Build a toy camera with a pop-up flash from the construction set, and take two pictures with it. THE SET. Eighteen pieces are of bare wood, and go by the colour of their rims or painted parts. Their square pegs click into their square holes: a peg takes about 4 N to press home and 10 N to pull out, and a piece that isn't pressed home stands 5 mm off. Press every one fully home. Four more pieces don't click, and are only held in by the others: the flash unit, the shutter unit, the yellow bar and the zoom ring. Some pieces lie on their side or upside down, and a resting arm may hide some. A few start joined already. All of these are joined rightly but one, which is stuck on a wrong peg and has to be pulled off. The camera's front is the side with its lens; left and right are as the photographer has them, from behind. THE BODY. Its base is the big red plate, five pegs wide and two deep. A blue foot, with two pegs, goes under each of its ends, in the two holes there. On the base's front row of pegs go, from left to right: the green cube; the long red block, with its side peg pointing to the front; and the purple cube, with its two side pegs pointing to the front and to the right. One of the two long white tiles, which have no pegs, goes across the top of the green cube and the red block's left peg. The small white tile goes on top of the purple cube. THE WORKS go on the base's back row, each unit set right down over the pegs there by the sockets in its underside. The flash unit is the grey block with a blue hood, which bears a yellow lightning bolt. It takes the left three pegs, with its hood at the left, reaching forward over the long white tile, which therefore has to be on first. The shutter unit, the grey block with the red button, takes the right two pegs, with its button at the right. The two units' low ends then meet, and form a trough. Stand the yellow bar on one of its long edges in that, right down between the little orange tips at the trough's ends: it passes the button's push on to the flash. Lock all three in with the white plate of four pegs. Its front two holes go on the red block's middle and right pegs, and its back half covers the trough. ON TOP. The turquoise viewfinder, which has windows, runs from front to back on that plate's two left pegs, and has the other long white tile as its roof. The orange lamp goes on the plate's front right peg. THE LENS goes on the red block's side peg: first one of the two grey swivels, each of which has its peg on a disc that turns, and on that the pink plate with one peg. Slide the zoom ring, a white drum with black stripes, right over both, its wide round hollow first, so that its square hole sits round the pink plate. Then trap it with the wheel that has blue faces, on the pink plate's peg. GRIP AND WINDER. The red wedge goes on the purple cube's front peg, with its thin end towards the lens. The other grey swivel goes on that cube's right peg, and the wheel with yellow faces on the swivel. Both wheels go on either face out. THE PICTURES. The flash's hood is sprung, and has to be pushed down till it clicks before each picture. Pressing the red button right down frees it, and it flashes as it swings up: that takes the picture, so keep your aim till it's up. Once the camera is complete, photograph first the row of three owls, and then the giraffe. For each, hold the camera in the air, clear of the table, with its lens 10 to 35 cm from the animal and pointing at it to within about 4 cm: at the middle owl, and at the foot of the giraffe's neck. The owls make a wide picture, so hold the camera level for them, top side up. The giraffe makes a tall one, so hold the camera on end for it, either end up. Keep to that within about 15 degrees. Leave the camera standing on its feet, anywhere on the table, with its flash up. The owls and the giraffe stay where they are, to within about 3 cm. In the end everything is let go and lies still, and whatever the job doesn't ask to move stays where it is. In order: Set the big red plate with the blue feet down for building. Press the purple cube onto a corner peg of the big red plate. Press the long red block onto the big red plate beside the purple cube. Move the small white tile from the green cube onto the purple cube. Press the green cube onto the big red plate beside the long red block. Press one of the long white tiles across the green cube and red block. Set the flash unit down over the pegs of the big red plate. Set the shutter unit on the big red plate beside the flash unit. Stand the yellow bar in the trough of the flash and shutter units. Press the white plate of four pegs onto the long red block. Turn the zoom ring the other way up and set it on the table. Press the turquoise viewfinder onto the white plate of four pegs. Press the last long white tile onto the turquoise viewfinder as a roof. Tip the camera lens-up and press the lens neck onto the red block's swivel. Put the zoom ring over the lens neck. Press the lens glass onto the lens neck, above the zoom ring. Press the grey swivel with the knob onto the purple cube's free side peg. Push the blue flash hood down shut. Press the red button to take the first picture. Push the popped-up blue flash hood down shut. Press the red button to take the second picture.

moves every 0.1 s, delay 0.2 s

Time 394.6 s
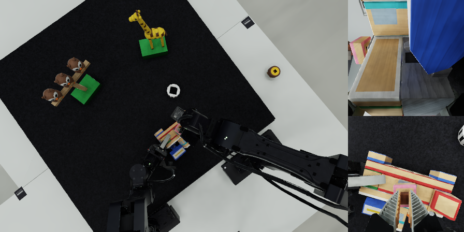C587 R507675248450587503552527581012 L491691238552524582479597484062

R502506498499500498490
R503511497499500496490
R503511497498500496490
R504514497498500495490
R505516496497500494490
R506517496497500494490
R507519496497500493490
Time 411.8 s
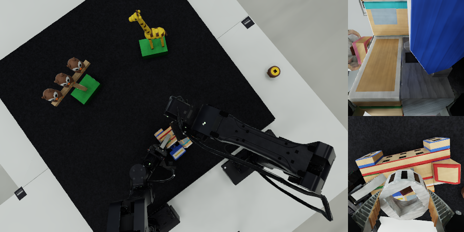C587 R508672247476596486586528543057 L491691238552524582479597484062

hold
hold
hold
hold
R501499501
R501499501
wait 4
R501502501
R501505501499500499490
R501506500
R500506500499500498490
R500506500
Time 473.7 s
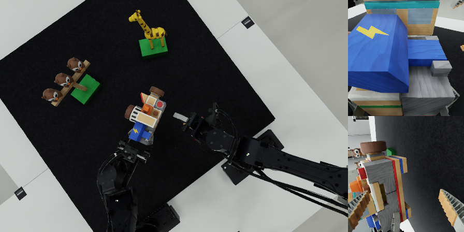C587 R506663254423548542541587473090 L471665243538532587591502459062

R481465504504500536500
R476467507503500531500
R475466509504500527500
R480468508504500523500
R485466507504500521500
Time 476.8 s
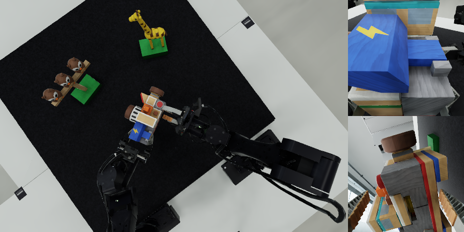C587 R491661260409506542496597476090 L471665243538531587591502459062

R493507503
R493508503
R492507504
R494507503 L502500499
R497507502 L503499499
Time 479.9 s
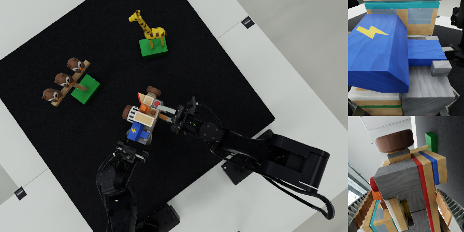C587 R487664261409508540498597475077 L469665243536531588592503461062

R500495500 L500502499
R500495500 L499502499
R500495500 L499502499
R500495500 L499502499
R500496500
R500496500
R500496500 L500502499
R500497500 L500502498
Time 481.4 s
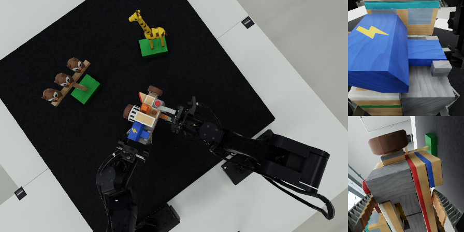C587 R487663261409508540498597476072 L470664244537530588592502460062

R500498500 L500503498
R500498500 L501503499
R500498500 L501503499
R500498500 L501503499
R500498500500500500519 L501502499
R500498500500500500519 L501502499
R501498502500501500510 L500503499
L495500502499496500490
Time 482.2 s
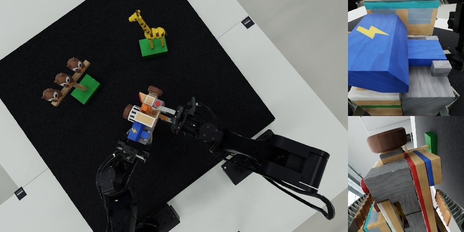C587 R487663261409507540497597475085 L471665243539530587591502458062

L486499504499492501490
L486499504499492500490
L486500504499492500490
R500502499 L487501504499492500490
R506501496 L489501504499493501490
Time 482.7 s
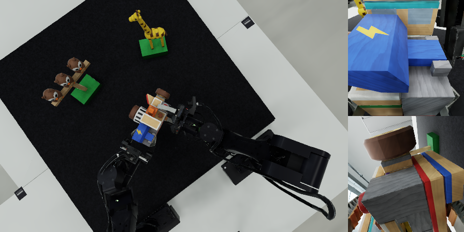C587 R487662261409507541496597475090 L474665242544530584588502453062

R512500494 L489501504499493501490
R515500493 L489501504500494502490
R512501493 L490502504500494502490
R505501493 L491503503500495502490
R502501494 L493503503500497502490
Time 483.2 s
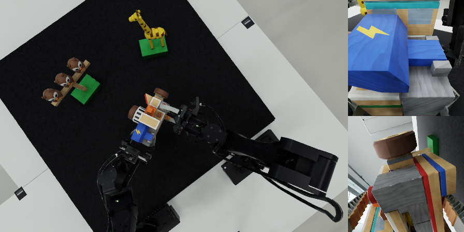C587 R490661261410507543496597476090 L473664242543530585589500455062

R501501493500497500500 L496502502
R498502494500497500500
R495507495499496499500 L503499500
R495509495499496498500 L505498500502503500490
R492509496499496498500 L505498500501503500490
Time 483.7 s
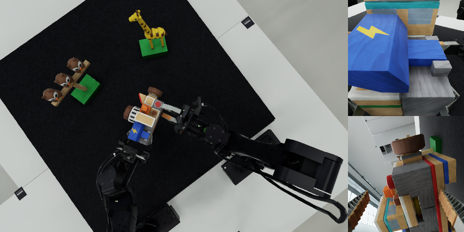C587 R491659261410506544495597477091 L470665243536533587592502461062

R489511496498496498500 L505498500501503499490
R490512495498496498500 L505497500502503499490
R490513495498496498500 L505497500
R490512495498496498500 L504496500
R491511494498496498500 L504495500
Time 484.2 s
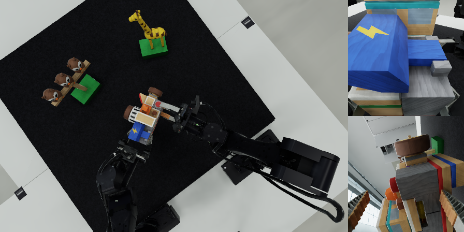C587 R489659263410505544494597477091 L470666243537533587592502461062

R493512494498496497500 L504496500
R494513493498496497500 L506497499
R494513493498496497500 L506497499
R494514493498496497500 L506498499
R494514493498496497500 L505498499
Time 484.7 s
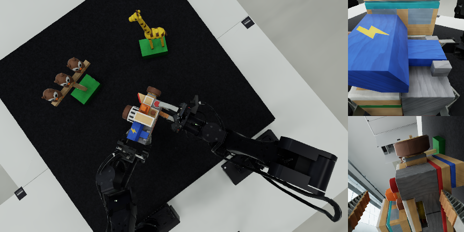C587 R488659263410504544493597478091 L469666243536532588592503461062

R495513494498496496500 L505498499
R497511495498497497500 L506497499501503499490
R498508496498497497500 L506496499501503499490
R498507496498498498500 L506496499501503499490
R498506497499498498500 L506496500501503500490
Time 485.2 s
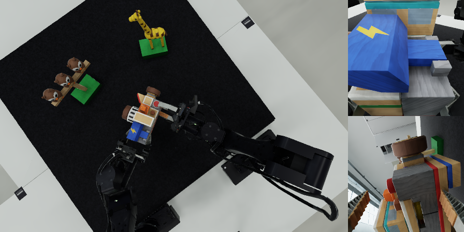C587 R488660263410505543494597477091 L469666243535533588592502462062

R499504498 L505496500
R499503498 L505496500
L505496500
L505497500
L504497500
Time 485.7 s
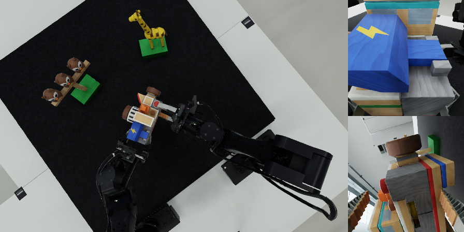C587 R487662262409507542496597476091 L469666243536532588592502462062

L504497500
L504497500
L504497500
R504498498 L503497500
R507498497 L503497500
R510498496 L503497500
R512498495 L503497500
R509499494 L502497500
R505500494 L499497500
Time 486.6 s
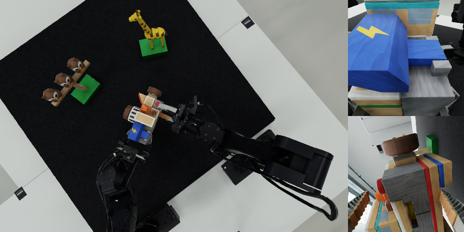C587 R488663262409508542497597476091 L470666243537532587592503460062

R502502494 L497497500
R502501494 L497497500
R502501495 L498498500
R502501495 L498497500
R504498499 L488502503499494501490
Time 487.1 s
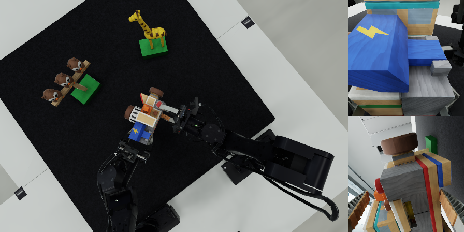C587 R489663261410508542498597476091 L472665243540532586590502457062

R505500500 L482506505498491503490
R505500500 L482506505498491503490
R505500500 L484506504498492503490
R504501500 L484507504498492503490
R504501500 L485506504498492502490
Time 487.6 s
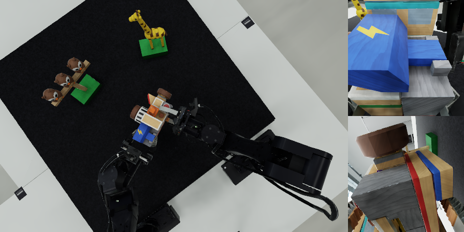C587 R488663260409507541497597476091 L475664242546529584588500452062

R502500500 L486506504499492502490
L489505504499493502490
L493504503499495501490
L496503502
L499503501
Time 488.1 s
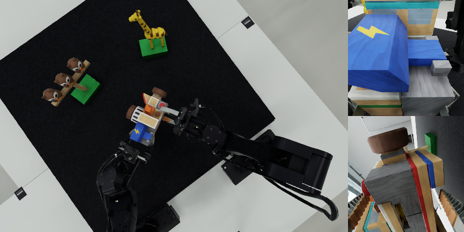C587 R489664259409507541497597476091 L472664243540531586590502457062

R500498501 L501502500
R500498501 L502502500
R500498501 L502502499
R500498501 L502503499
R500498501 L502502499
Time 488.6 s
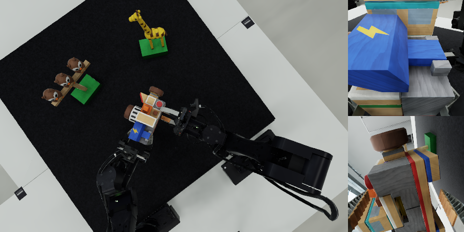C587 R489664259409507541497597476091 L470664243538531587591503459062

R500498501 L502502499
R500498501 L502502498
R500498500 L502501498
R500498500 L502501498
R500496501 L502501499
R500495501 L502501499
R497496503 L502501499
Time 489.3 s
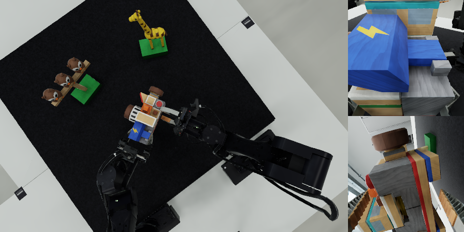C587 R489664259409507541497597476091 L470665243538531587591502460062

R494497504 L502501499
R494499504 L502501499
R492499505 L502501499
R491501505 L501501499
R492503505
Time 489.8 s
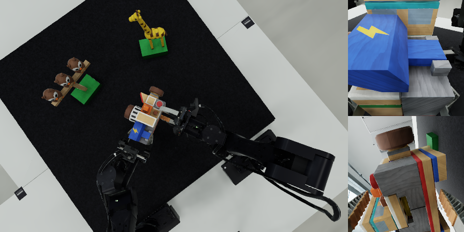C587 R489662260409507541496597476091 L471665243538531587591502459062

R491504505 L501501499
R490504505 L501502499
R491503504
R493503504 L500502499
R496503503
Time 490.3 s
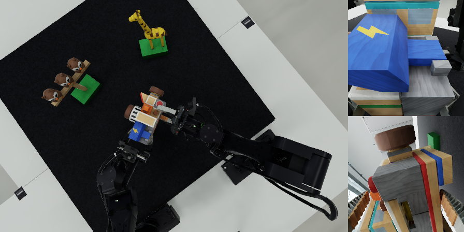C587 R486662261409506541496597476091 L471665243538531587591502459062

R496503503
R496503503
R496502503
R497501501
hold
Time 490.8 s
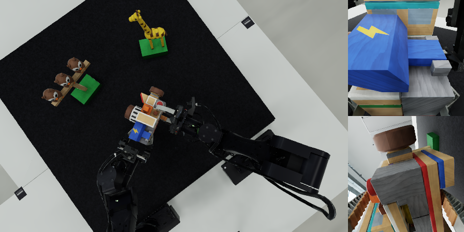C587 R486663261409507541497597476091 L471665243538531587591502459062

hold
hold
R500502502
R501504503
R501503503500500501481
R501501501500500501481
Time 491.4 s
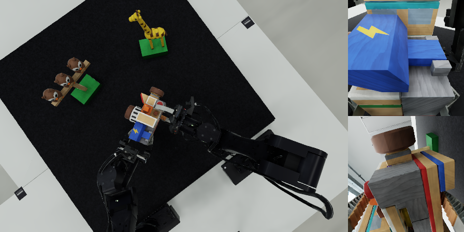C587 R485664261409508541497597476091 L471665243538531587591502459062

R500499499500499501490
R501499499
hold
hold
R501499499500500501506
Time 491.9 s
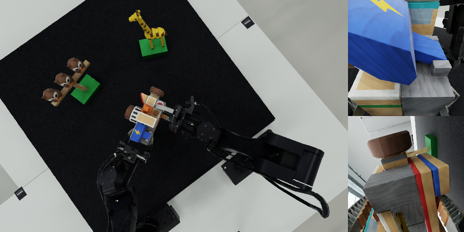C587 R485664262409508541497597476076 L471665243538531587591502459062

hold
hold
hold
hold
hold
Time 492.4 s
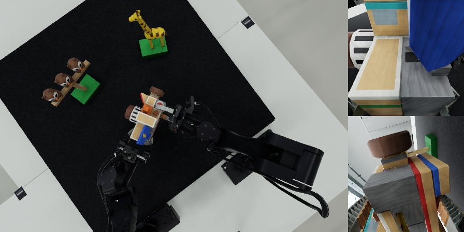C587 R485664262409508541497597476076 L471665243538531587591502459062

R501499500500500500515
R500499500500500500515
R500501500500500499510
R500504500
R501504500
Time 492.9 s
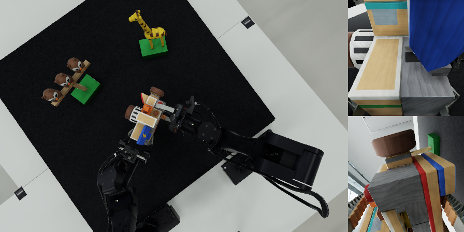C587 R485663262409506541495597476090 L471665243538531587591501459062

R500504500
R500501499
R500499499
R509497496
R519494493
R527495489
R530495488
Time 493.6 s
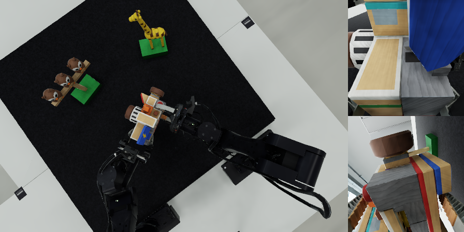C587 R487664261409507541497597476090 L471665243538531587591502459062

R521482490
R512469493502500499500
R506459495503499498500
R505464488509498493460 L495496508497500508490
R506471482515497489460 L491493516494501515490
